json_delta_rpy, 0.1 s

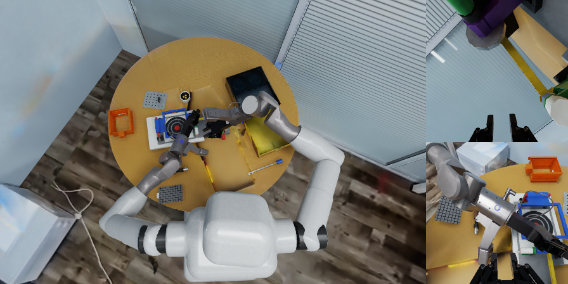R 401 72 245, -12 70 -70, 99 16 -1, 18. L 534 119 164, 91 -39 -11, 18 62 -76, 23. Camera 38 52 1227, 31 -1 -95, -2 -100 0

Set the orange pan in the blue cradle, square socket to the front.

{"right": {"grip": 0.25}, "left": {"position": {"x": 2.6, "y": 14.8, "z": -1.2}, "rotation": {"roll": 3.3, "pitch": 0.7, "yaw": -0.9}, "grip": 0.34}}
